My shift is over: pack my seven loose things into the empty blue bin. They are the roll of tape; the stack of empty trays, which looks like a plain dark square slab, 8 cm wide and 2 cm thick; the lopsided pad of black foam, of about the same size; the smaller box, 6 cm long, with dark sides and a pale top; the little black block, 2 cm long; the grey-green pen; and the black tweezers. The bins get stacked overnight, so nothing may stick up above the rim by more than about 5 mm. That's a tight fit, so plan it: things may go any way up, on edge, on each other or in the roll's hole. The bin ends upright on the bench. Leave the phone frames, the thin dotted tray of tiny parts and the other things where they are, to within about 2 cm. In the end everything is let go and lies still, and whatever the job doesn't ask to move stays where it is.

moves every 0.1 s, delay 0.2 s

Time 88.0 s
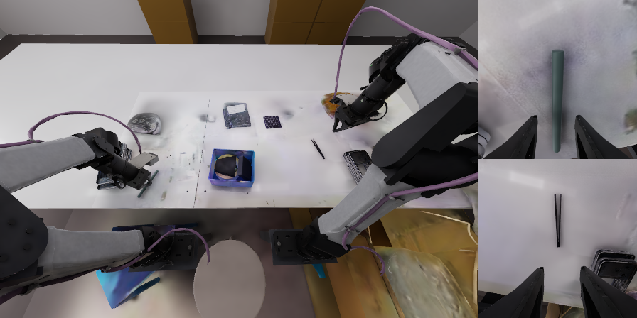C563 R596602335501600500595499530031 L410633291501600499594499465033

L501506499
L500504500
L501503499
L501503499
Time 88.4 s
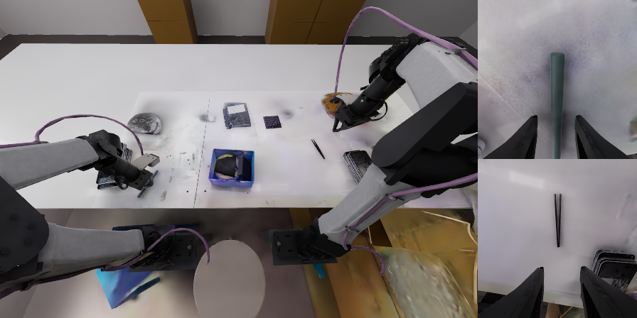C563 R596602335501600500595499530031 L410635291500600500594500465033

L501502498
L501502498
L501502498
L501502498
hold
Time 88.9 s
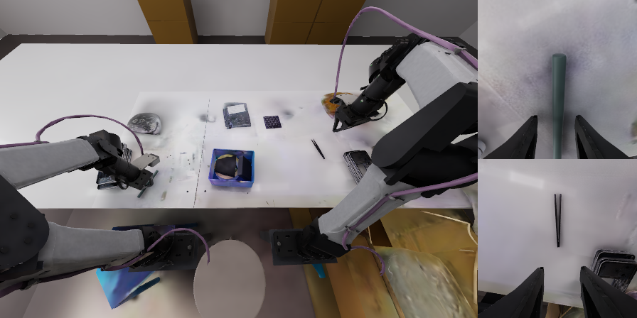C563 R596602335501600500595499530031 L410635291500600499594499465033

hold
hold
hold
L500500500501500500468
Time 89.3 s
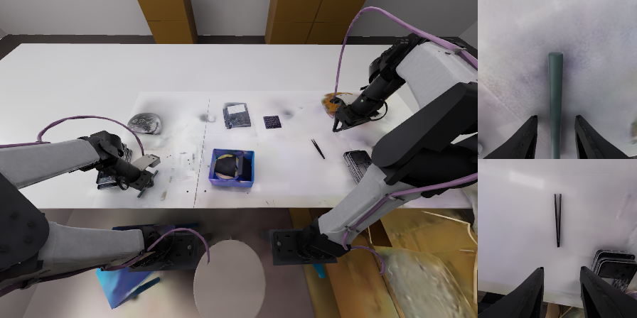C563 R596602335501600500595499530031 L410636291501600499593499464033

L500499500501500500468
L500499500500500500488
L500499500500500500493
L500499500500500500493
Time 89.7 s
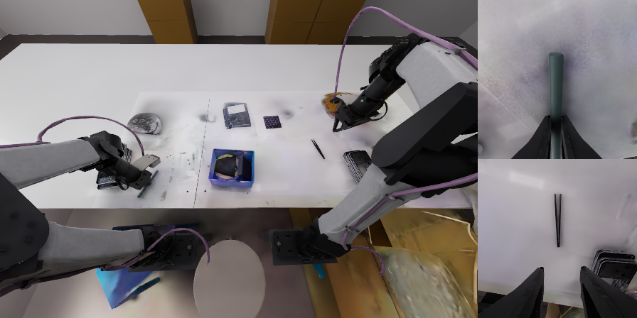C563 R596602335501600500595499530031 L410636291501600499593499464008

L500499500500500500493
L501492500
L502486499
L506471500500497499493
L509456503500494500493
L519447508502489501493
L531446507501486500493
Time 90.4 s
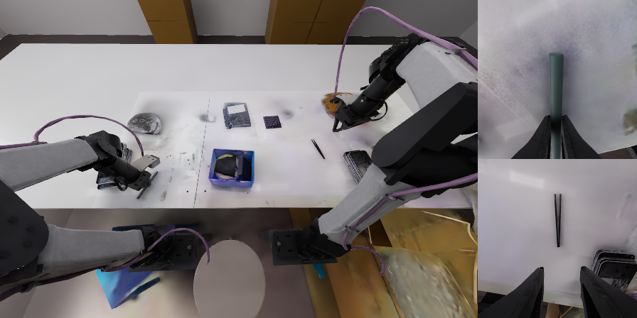C563 R596602335501600500595499530031 L411631290501600498594498466009

L548455503499481499493
L557462502498477498493
L565472503498472498493
L566477505499468499493
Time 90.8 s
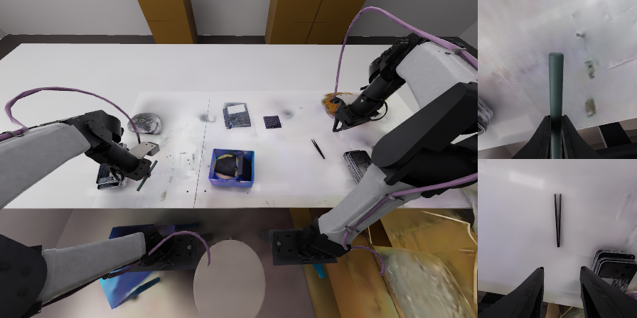C563 R596602335501600500595499530031 L423617294500600500597500474008

L567482508500464499493
L567486510501462499493
L568491512501461499493
L569496513500461499493
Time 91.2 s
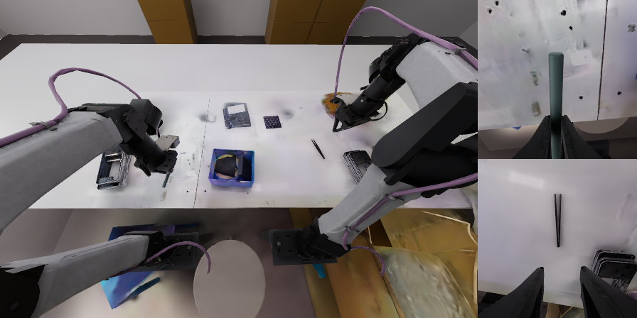C563 R596602335501600500595499530031 L446612296500600500600500496009

L570498513500462500493
L571497514501463500493
L569498514501466500493
L566499514501469499493
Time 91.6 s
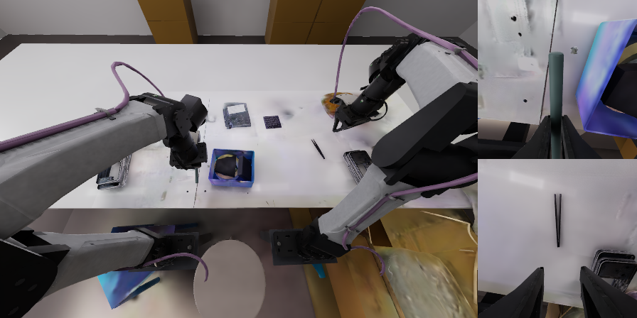C563 R596602335501600500595499530031 L470612300500600500597500524009

L553503511501474500493
L542505507500479500493
L523504504500485500492
L512501503501490500492
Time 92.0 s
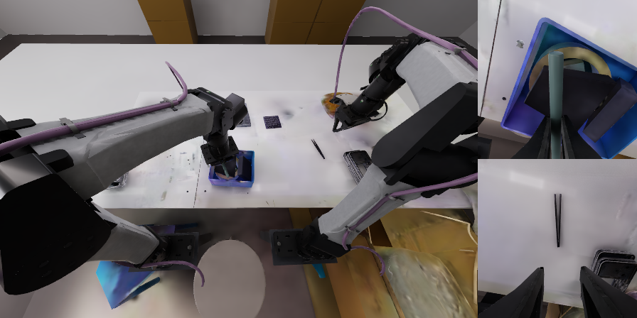C563 R596602335501600500595499530031 L489613303501600500590499544009

L505498502501494500492
L505497502501496500492
L504497503501497500492
L504497503
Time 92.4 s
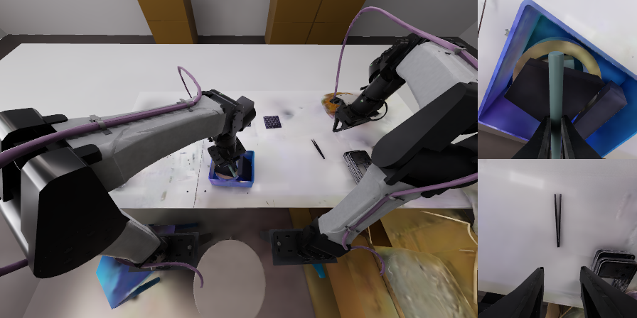C563 R596602335501600500595499530031 L491614303500600500587500550009

L503498502
hold
hold
hold
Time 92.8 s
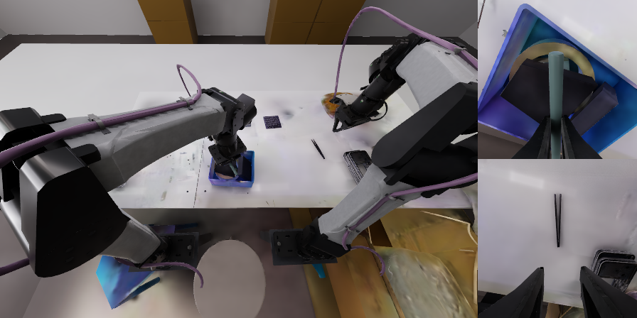C563 R596602335501600500595499530031 L492613304501600501585498552009

hold
hold
hold
L498502500
